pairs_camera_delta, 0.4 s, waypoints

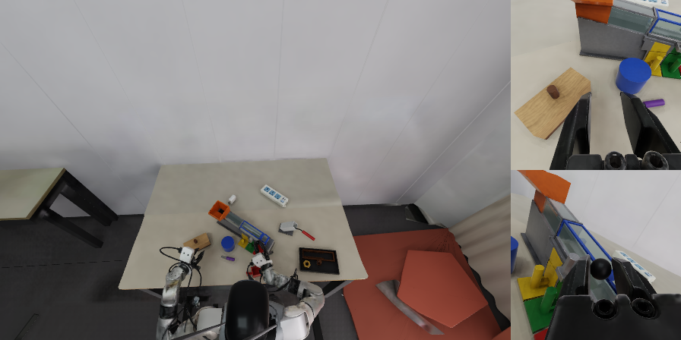R 11 351 991, -33 -76 57, 85 -49 -17, 20. L -254 376 946, 36 -30 88, 92 27 -28, 27. Camera 1093, -3 -65 -76

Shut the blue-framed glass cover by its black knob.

R: position x=-1 y=+7 z=+3 rotation rx=-1.6 ry=+0.3 rz=-0.7 grip=+13 | L: position x=+0 y=+0 z=+0 rotation rx=+0.0 ry=+0.0 rz=+0.0 grip=+1
